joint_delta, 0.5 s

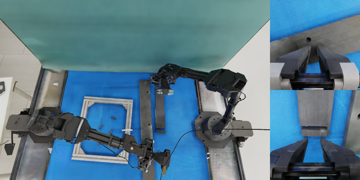R joints -44 21 20 3 49 -138, 272 -181 25, -2 3 -100, -2 100 3, 23. L joints -15 47 -29 -1 59 0, -149 -102 29, -6 -20 -98, -97 25 1, 10. Camera -166 -27 971, 39 0 -92, 3 -100 1

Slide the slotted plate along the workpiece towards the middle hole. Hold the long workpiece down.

R574459590512470550499 L500503504501500499499
